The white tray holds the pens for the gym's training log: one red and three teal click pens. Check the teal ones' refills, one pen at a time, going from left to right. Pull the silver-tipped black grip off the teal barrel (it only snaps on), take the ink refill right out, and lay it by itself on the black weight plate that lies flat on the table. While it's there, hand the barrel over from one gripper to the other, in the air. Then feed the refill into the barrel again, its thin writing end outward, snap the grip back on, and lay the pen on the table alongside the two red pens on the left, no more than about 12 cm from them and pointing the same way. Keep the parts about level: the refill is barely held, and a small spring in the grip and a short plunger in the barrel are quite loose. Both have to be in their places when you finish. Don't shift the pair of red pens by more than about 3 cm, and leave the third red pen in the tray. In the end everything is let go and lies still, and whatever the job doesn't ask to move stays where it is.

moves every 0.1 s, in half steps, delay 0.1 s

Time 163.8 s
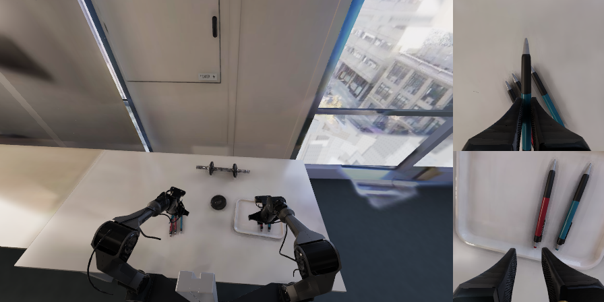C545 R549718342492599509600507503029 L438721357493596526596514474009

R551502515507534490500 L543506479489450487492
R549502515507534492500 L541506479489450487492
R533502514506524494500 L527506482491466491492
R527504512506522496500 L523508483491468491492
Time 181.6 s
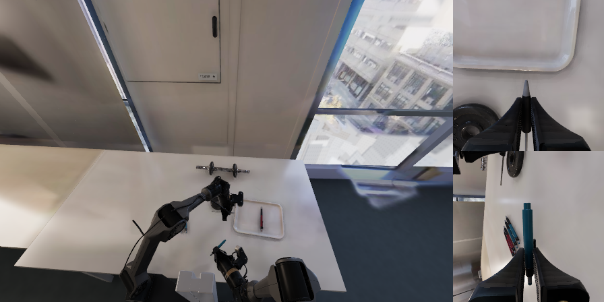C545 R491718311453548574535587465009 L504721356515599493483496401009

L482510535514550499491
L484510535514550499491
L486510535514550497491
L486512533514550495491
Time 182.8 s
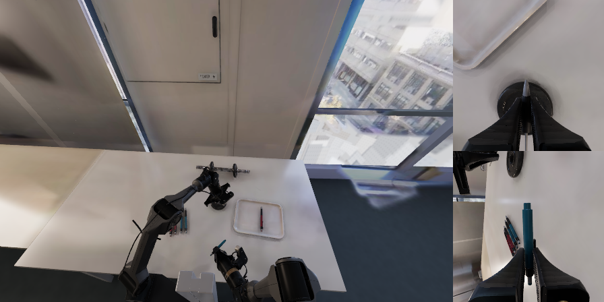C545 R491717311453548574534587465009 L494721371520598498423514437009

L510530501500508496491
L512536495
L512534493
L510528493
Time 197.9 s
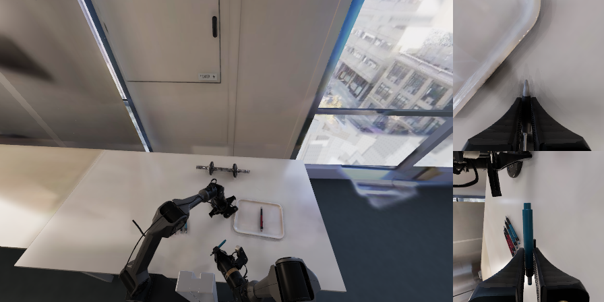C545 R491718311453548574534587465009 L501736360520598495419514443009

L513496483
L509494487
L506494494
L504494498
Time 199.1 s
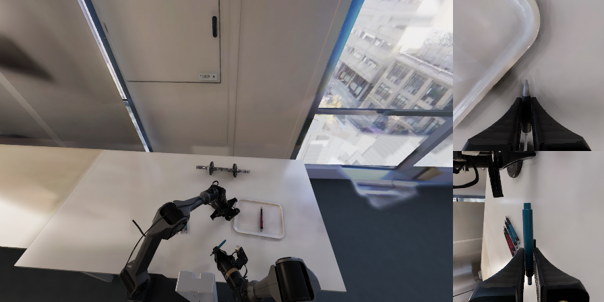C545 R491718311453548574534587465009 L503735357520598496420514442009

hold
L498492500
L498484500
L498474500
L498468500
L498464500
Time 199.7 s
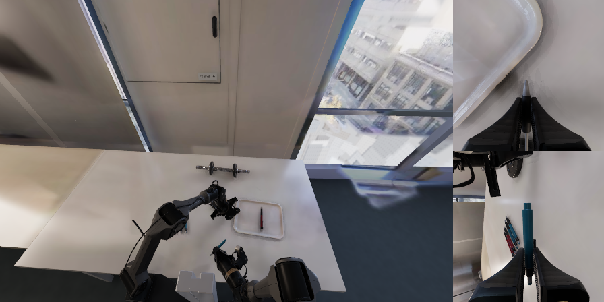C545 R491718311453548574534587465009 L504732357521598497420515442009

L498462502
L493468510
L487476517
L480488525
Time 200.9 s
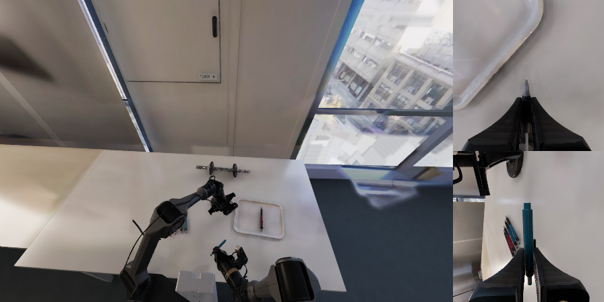C545 R491718311453548574534587465009 L501730362521598497420515442009

L496526502
L496526502
L496524500
L498524500
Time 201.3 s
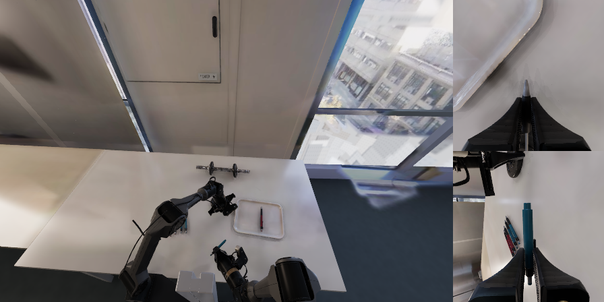C545 R491718311453548574534587465009 L500733362520598497420515443009

L498518500
L498514500
L498512498
L498512498
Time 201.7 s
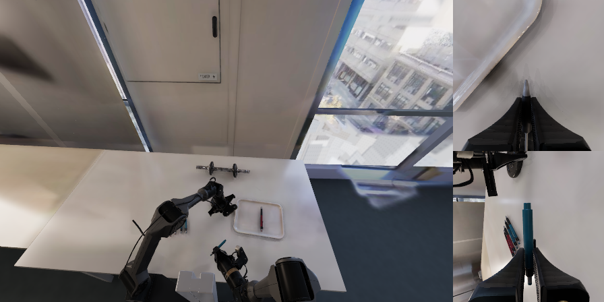C545 R491718311453548574534587465009 L500733362520598497420515442009

L498512500
L498510500
L498506500
hold
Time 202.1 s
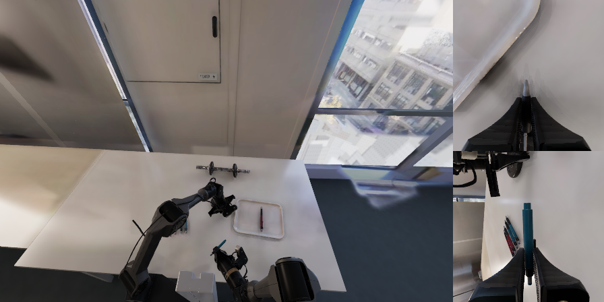C545 R491718311453548574534587465009 L500735362520598496419514443009

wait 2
L502500500
L504500500
L508500496
L511498489
L517498483
L519498477
L520498473
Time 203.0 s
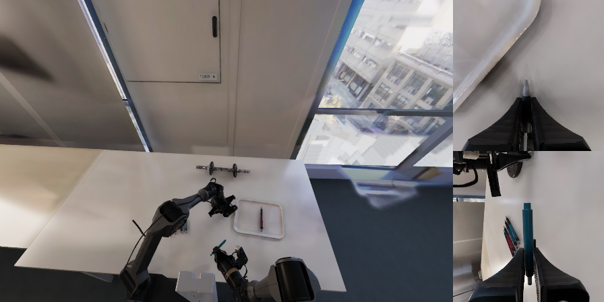C545 R491718311453548574534587465009 L501736360520598495419514443009

L518494475
L517492479
L515492481
L513492483
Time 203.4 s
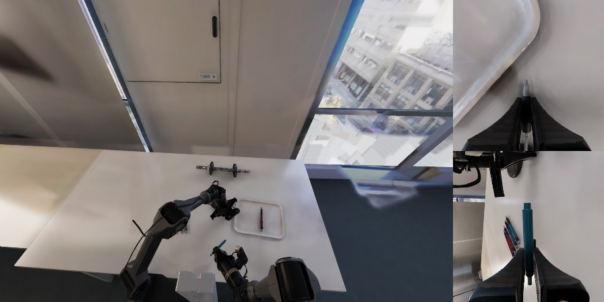C545 R491718311453548574534587465009 L503736357520598495419514443009

L513492483
L511492485
L507492490
L506492494
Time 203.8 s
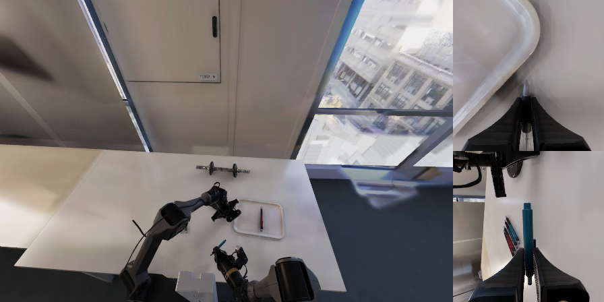C545 R491718311453548574534587465009 L505736355520598495419514442009

L504492496
L504492498
L504492498
L502494498
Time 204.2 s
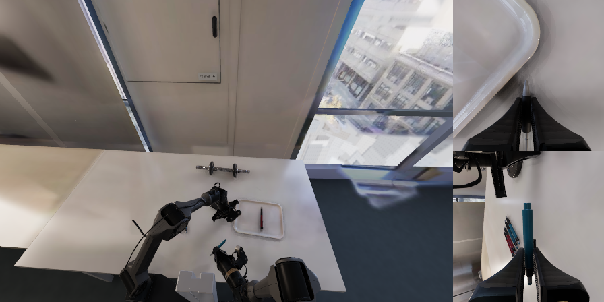C545 R491718311453548574534587465009 L505736355520598495420514442009

L500494500
hold
hold
hold
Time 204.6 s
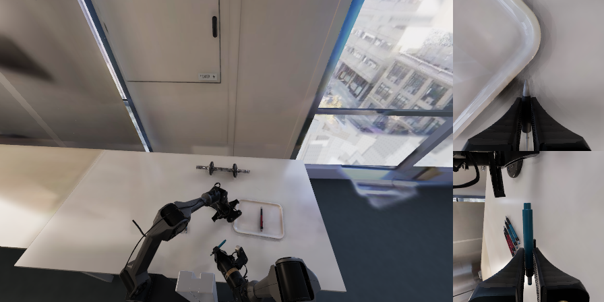C545 R491718311453548574534587465009 L505735355520598496420514442009

hold
L500490500
L500480500
L500458500
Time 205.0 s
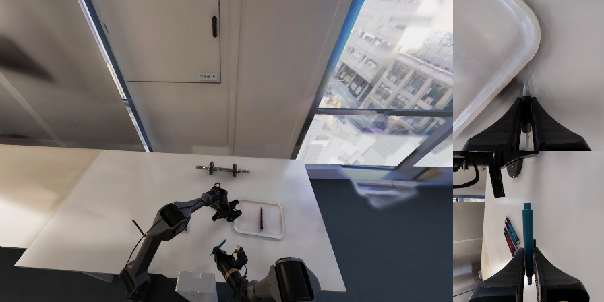C545 R491718311453548574534587465009 L505734355520598496420515442009

L502440500
L496442494498488502491
L487454489496474504491
L479472483494462504491
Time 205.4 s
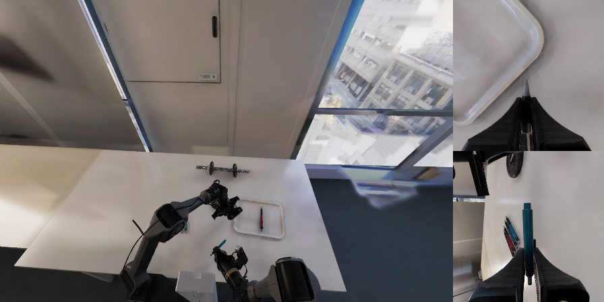C545 R491718311453548574534587465009 L505725355521598499423515438009

L473486478492458506491
L468498474490454507491
L468502474490452507491
L468504476490452507491
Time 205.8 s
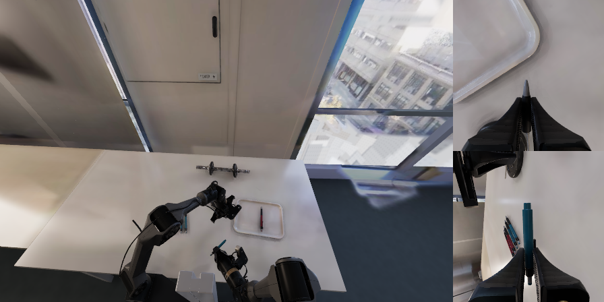C545 R491718311453548574534587465009 L500723351516599498441508420009

L471504478492452504491
L471506480492452504491
L473508480492452502491
L475512480492452502491
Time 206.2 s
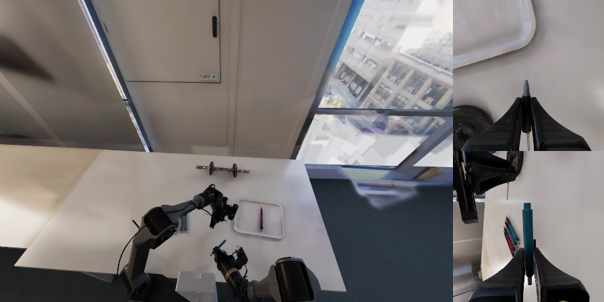C545 R491718311453548574534587465009 L495724346513599498464503407009

L475514480492452502491
L479520483492454501491
L483524485492454501491
L490532493494470500491
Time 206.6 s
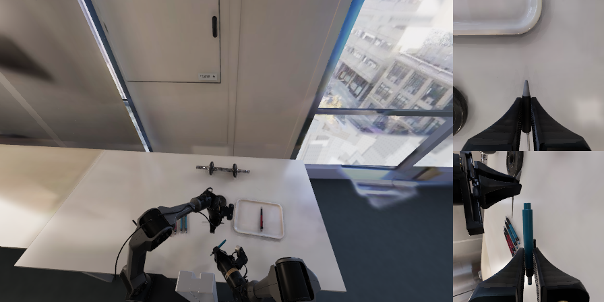C545 R491718311453548574534587465009 L491727343511599497490499401009

L498532498498484498491
L502532500
L502534500
L502528498
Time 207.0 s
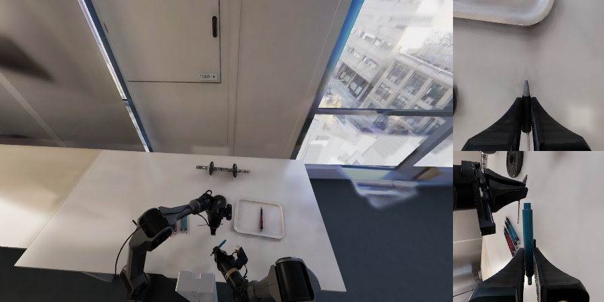C545 R491718311453548574534587465009 L490730343512599499497499400009

L502526496
L502526496
L502528496
L502524496
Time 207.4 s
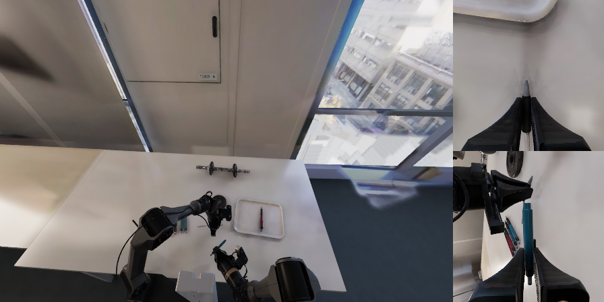C545 R491718311453548574534587465009 L490733343512599499497499400009

L502520496
L502518496
L502516496
L502516496
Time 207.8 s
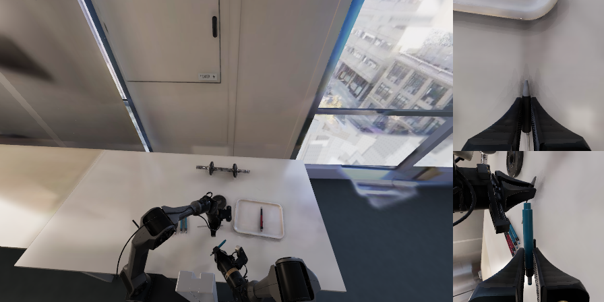C545 R491718311453548574534587465009 L490734343512599499497499400009

L502514496496500500514
L502512496496500500513
L502510496496500500510
L502510496
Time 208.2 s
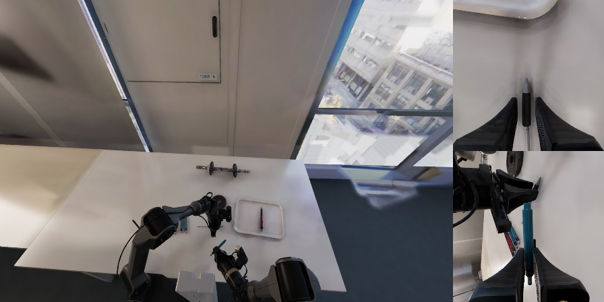C545 R491718311453548574534587465009 L490735343512599499498499400021

L502508496
L502504498
hold
hold
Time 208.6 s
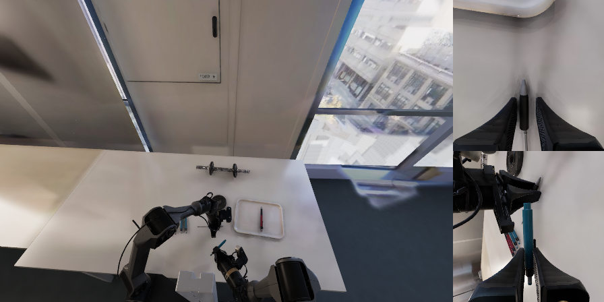C545 R491718311453548574534587465009 L490736342512599497498498400022

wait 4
L496482500
L492464501
L474454502501500508500
L456450503501500516500
L454462505503500518500
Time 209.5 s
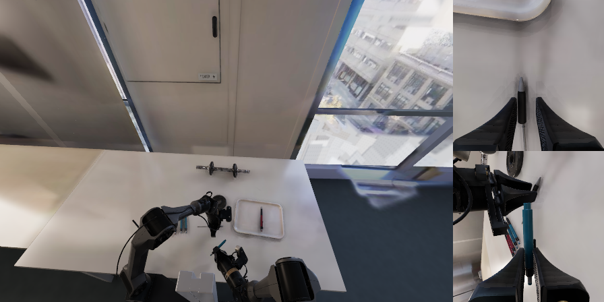C545 R491718311453548574534587465009 L490732342511599497497497400022

L458474507503498518500
L466482508503498514500
L472484508503498512500
L474482508503498512500
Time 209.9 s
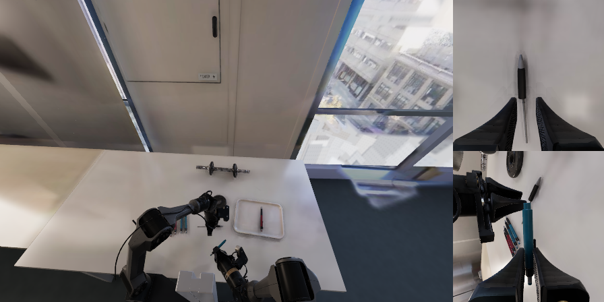C545 R491718311453548574534587465009 L484729342502600497496497400022

L476482507503498510500
L482484505502498506500
L488488505
L490488507
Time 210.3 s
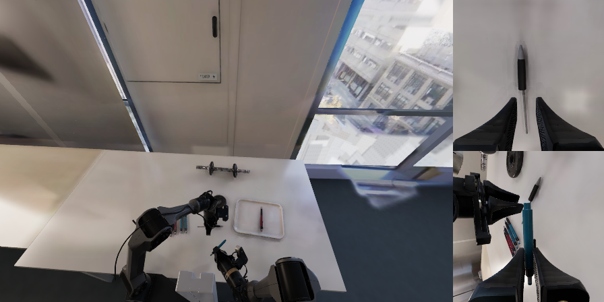C545 R491718311453548574534587465009 L482729342499600497496497400022

L490490507
L490490507
L494492504
L496494502
hold
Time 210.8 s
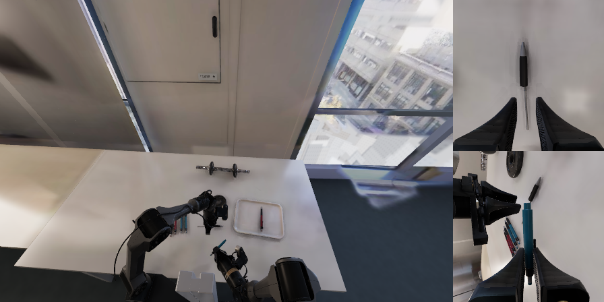C545 R491718311453548574534587465009 L481727343498600498497497400022

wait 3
L492516501500496500500
L482532503500490500500
L482544501502492500500
L486552501
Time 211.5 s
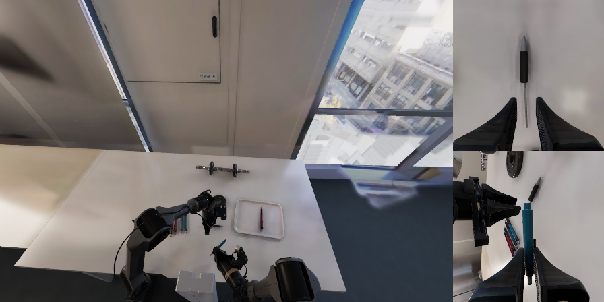C545 R491718311453548574534587465009 L479729343498600498501498400022

L494548500
L496540500
L498530498
L498524498
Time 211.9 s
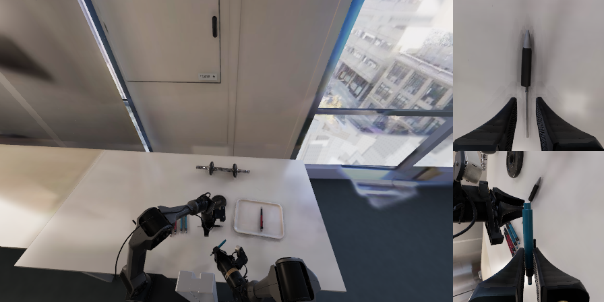C545 R491718311453548574534587465009 L479734343498600499501499400022

L498520496498500500485
L496518496498500502485
L496516496498500502494
L496516496
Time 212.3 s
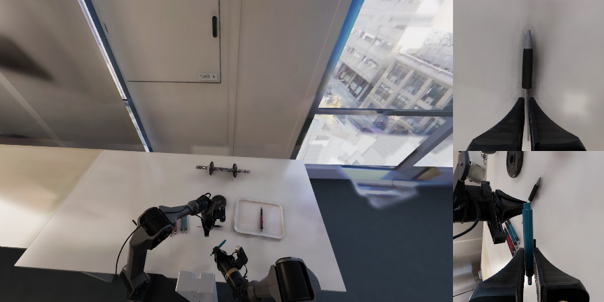C545 R491718311453548574534587465009 L479735343498600499501499400005

L498514496
L498514496
L498512496498500500495
L498508496498500500495
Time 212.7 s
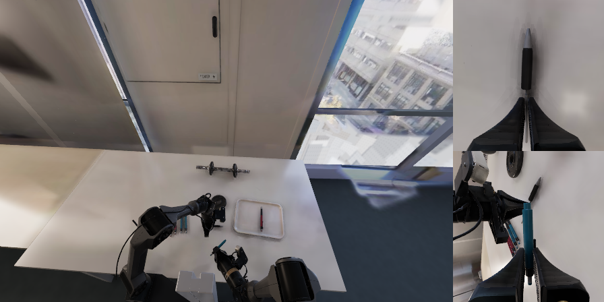C545 R491718311453548574534587465009 L478736343498600498501498400002

L498504498
L498504498
L498504498
L496502498
L494500498
L486500499
L480500499
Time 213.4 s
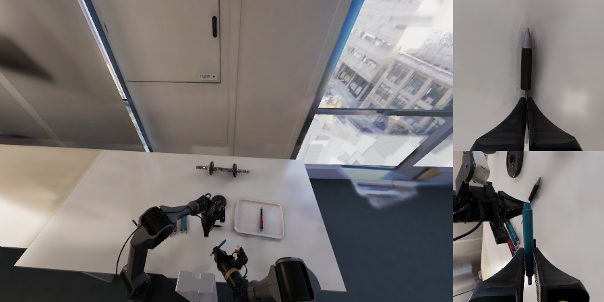C545 R491718311453548574534587465009 L478736343498600498501498400002

L468500498
L466500496
L466500496
L476500498
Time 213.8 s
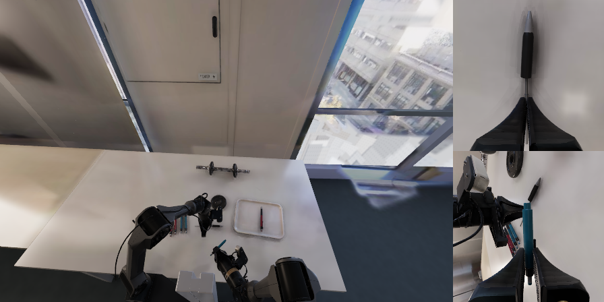C545 R491718311453548574534587465009 L474736343498600499502499400002

L480498495
L482498495
L480500493
L480498493
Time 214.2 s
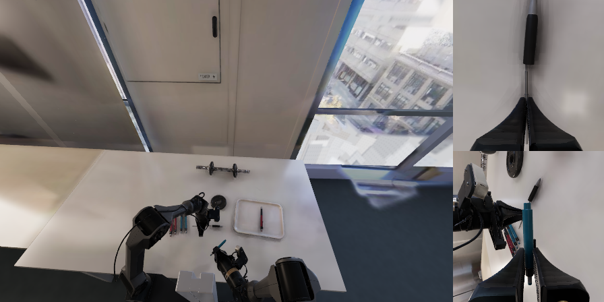C545 R491718311453548574534587465009 L471736344498600499502499400002

L480498493
L486498493
L492498495
L496498494
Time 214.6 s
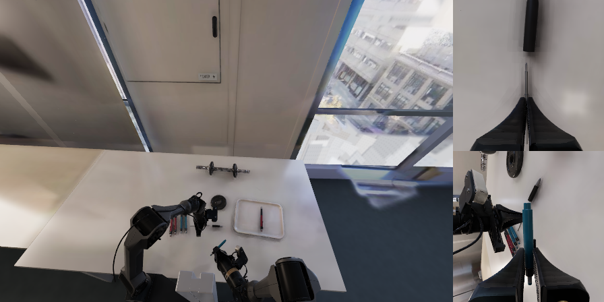C545 R491718311453548574534587465009 L469736344498600499502499400002

L498498494
L498498494
L498498494
L498498494
L500498496
hold
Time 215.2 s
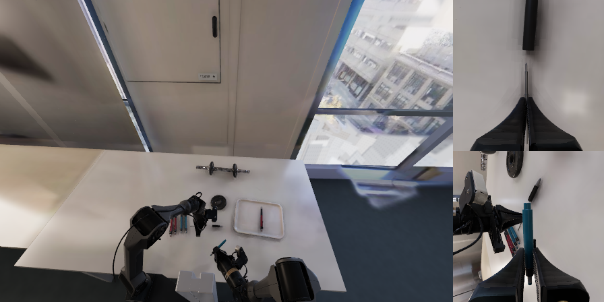C545 R491718311453548574534587465009 L468736343498600499502499400002

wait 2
L500492498
L500484498
L500468498
L502452502
L524448529508504498499
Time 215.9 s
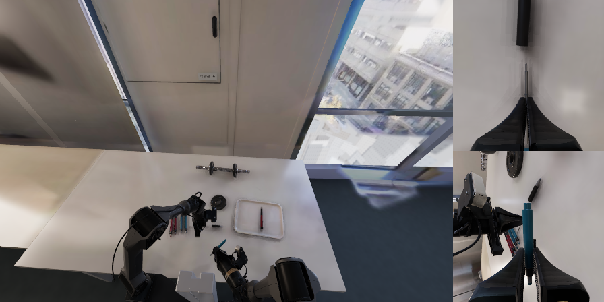C545 R491718311453548574534587465009 L467734341497600496502496400002

L544450555514508497499
L559454574518512497499
L559464578518514499499
L559472574516514501499
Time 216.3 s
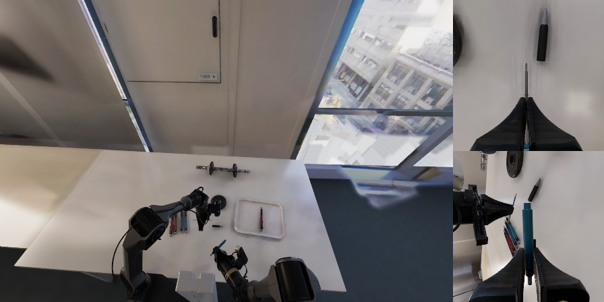C545 R491718311453548574534587465009 L475727351499600503498502400002

L559476574516514501499
L542480555514512501499
L544480555514512499499
L548480561516514499499
